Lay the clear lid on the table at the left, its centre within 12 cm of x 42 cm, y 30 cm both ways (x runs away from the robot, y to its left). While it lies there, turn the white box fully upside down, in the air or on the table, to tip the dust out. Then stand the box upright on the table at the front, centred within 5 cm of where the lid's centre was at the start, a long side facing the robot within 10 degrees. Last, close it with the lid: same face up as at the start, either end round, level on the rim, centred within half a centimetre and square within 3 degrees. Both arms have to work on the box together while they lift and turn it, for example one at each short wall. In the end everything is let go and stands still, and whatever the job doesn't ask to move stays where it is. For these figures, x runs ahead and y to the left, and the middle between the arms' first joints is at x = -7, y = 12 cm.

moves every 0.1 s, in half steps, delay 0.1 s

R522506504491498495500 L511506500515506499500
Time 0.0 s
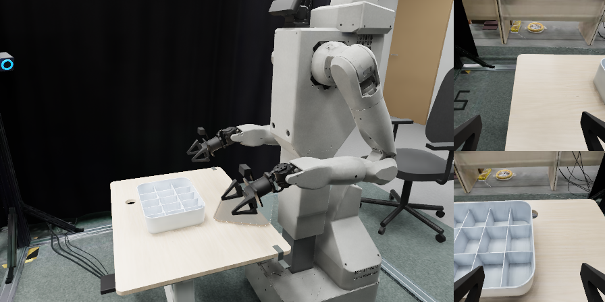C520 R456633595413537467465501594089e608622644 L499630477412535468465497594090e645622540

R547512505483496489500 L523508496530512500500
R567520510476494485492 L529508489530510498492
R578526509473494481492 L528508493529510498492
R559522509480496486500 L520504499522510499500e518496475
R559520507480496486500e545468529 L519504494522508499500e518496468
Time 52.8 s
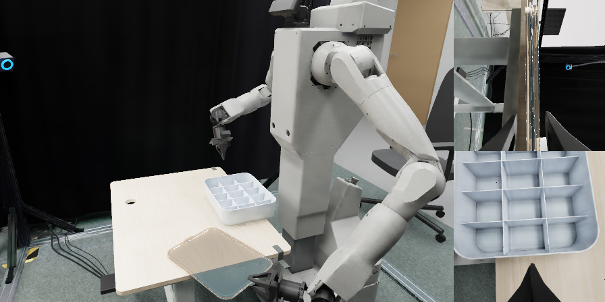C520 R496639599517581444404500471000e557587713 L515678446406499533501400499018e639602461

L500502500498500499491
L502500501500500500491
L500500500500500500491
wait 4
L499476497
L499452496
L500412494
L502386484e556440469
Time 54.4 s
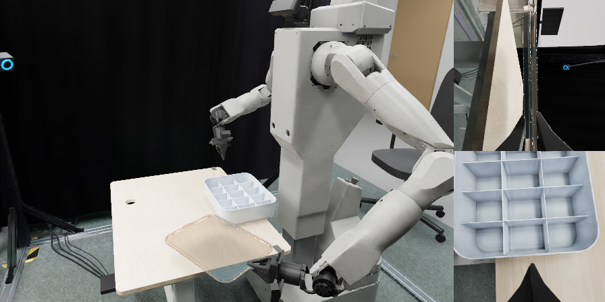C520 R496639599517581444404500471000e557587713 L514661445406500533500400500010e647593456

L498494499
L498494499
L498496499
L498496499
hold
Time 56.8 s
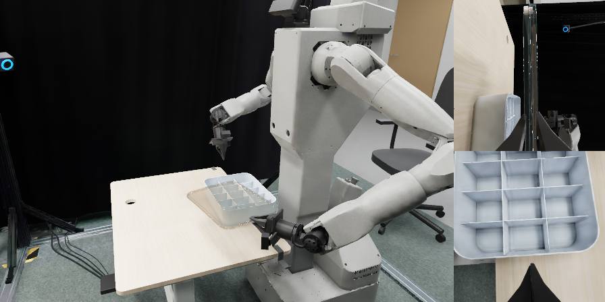C520 R496639599517581444404500471000e557587713 L519644482417501555499400501009e657586456

L505504551500508500492e506516519
L505506562498510499492
L508506577499514497492
L505502557501510498492
L506504553500508500492
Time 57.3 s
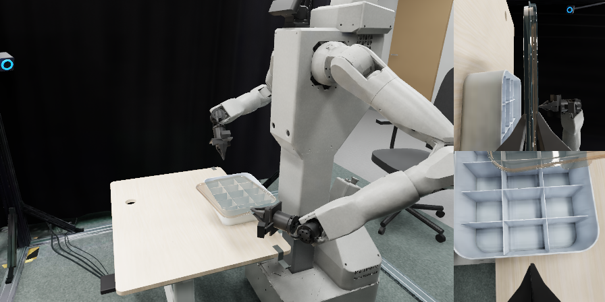C520 R496639599517581444404500471000e557587713 L521646498422502563498400501009e658590460

L506506560498508499492
L507508573498512499492
L507506558500510500492e500522523
L500506540e502522524
L498508535
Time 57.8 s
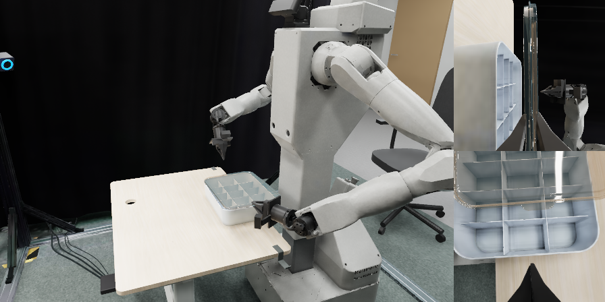C520 R496639599517581444404500471000e557587713 L523647512428503569498400502009e657593463

L502510535500502500492
L504508531
L500506523
L499506521498502499492
L499506519
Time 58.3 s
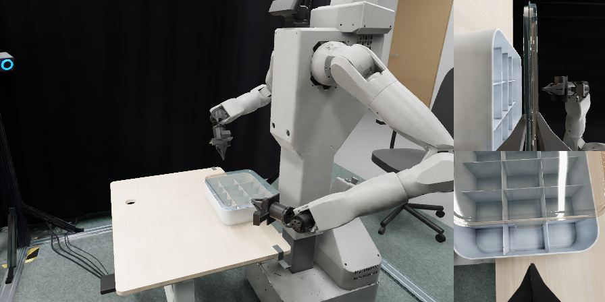C520 R496639599517581444404500471000e557587713 L523648518429502570499400502009e658596466

L501506520
L501506520
L502506518
L500504511
L500504506
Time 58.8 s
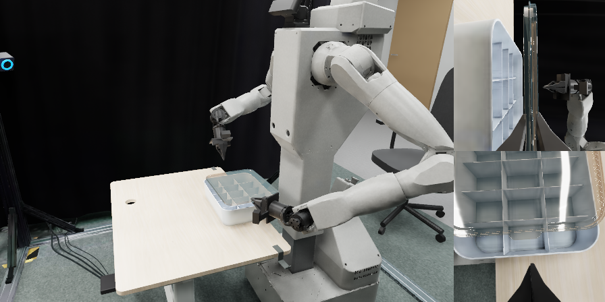C520 R496639599517581444404500471000e557587713 L523649522429503571498400502009e657597468

L501504504
L501504504
L501504504
L501504504
L501502504
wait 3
R503504497 L496508511
R504508495 L492514521
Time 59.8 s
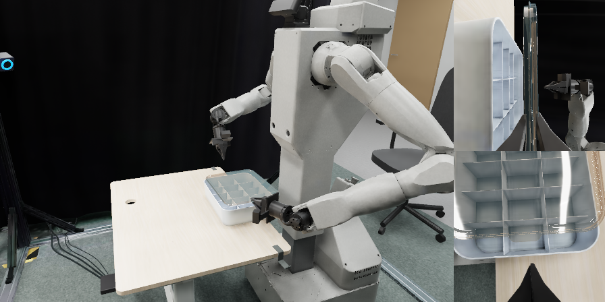C520 R496639599517581444404500471000e557587713 L523649523429503571498400503009e657598468

R503514492 L488516526
R501514492 L488516521502500501492
R500516489 L490514516
R500516489 L491510512
R500520487 L496514505498500499492
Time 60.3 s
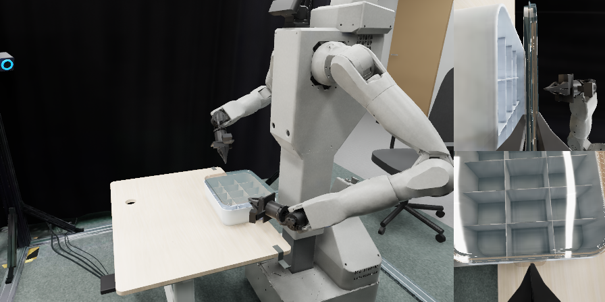C520 R498642597518581445405501470000e557589712 L521652528430503571499400502009e655602472

R501520485 L497518501
R501522485 L503514499
R501522485 L506508500
R499514491 L506504500
R499510491 L506502500
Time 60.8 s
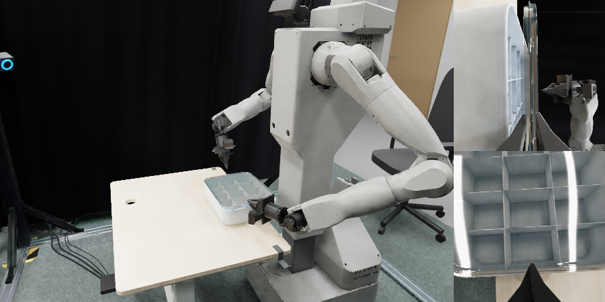C520 R500648595518581445405502470000e558592709 L520654529430503571499400503009e654603473

R500512489 L508502501
R500514489 L508502501
R501510492 L508502501
R498508495 L502502501
R496510492 L497502501
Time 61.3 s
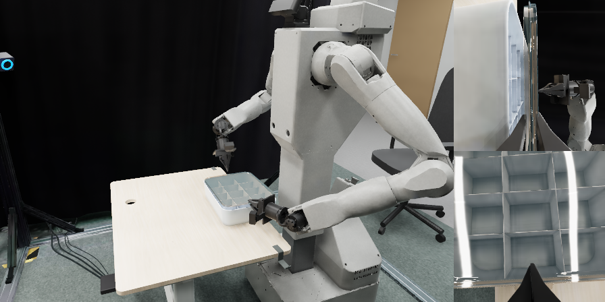C520 R500650593518581445404501470000e558594708 L521655529429503571499400503009e655603473

R499512491 L495504502
R499512491 L495506502
R498506495 L496504501
R497502497 L499504497
L501504498
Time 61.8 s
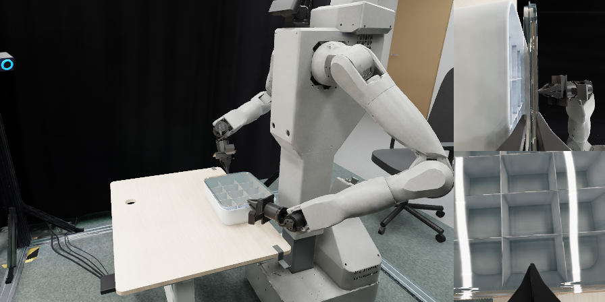C520 R501653592518581445404501470000e559595706 L520655530429503571499400503009e654604474

L501504498
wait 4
R499514502
R498530506
R500526506 L500500500501500498514
R501512503 L502500501501500498510
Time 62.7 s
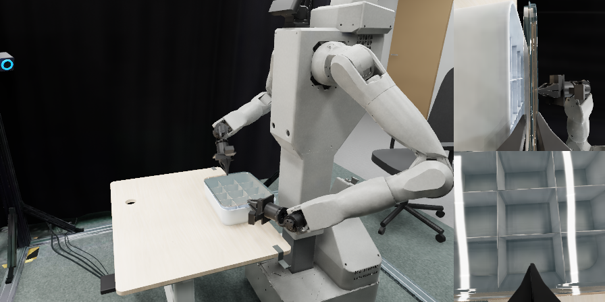C520 R500655592518581444405500470000e559596706 L520655530429503571499400503010e654604474

R501510503 L502500501500500500506
R501510504 L502506501
R499510504 L502504501
R499508504 L501504503
R501508504 L507504488
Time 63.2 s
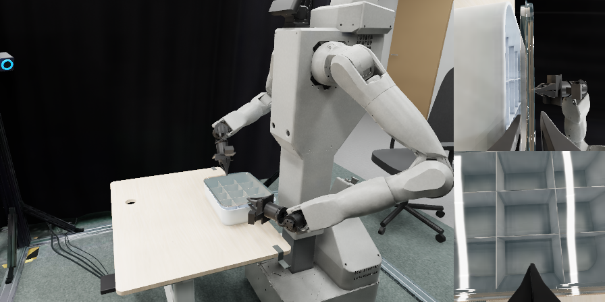C520 R500655591518581444405500470000e559596706 L520654530429502571499400502018e654603473

R502508507 L510502474
R500508506 L517502455
R500508506 L520502439
R502508507 L522496434500500500515
R502508507 L520488435502500501515
R500500506 L520484439502500501536
